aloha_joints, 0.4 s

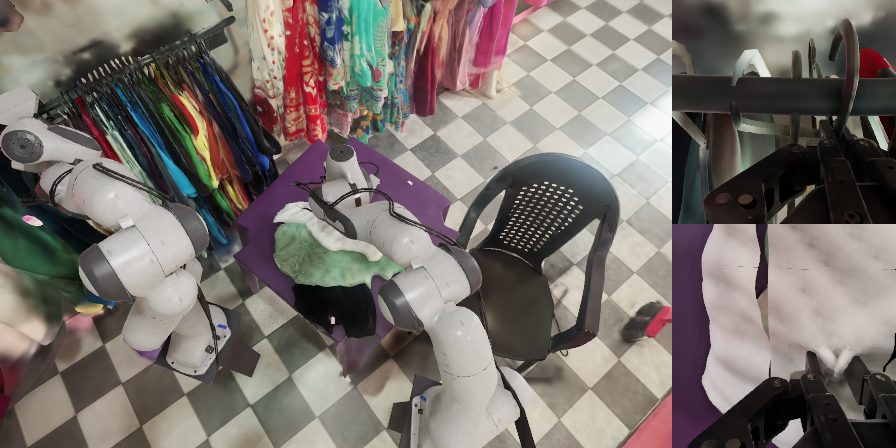R joints 50 40 -7 -87 5 128 -40, 507 96 91, 0 0 -100, -99 17 0, 25. L joints 88 -28 -31 -140 -50 166 -142, 312 898 460, 46 68 -58, 83 -56 0, 7. Camera -97 -93 1292, 41 14 -90, 32 -95 0
[1.528, -0.492, -0.535, -2.440, -0.868, 2.903, -2.470, 0.08, 0.878, 0.695, -0.128, -1.526, 0.094, 2.235, -0.702, 0.28]

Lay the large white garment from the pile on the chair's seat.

[1.490, -0.466, -0.526, -2.469, -0.908, 2.957, -2.423, 0.00, 0.872, 0.488, -0.145, -1.504, 0.064, 1.995, -0.698, 0.00]
